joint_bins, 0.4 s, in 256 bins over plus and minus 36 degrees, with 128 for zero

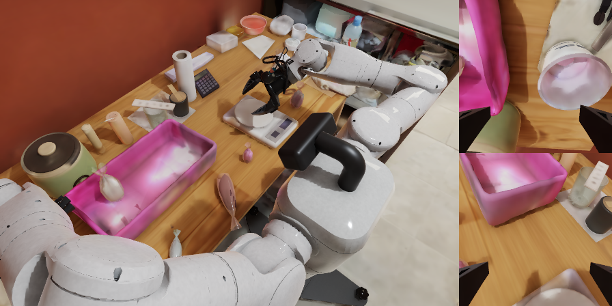R joints 7 13 -7 -118 49 22 49, 386 -274 182, 49 59 -65, 86 -47 21, 89. L joints 108 54 -80 -94 35 -38 2, 480 427 206, 42 4 -91, -9 100 0, 89. Camera -28 321 868, 39 -45 -81, -76 -65 0

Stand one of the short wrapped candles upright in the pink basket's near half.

121 47 126 146 115 112 129 254 128 128 128 128 128 128 128 254
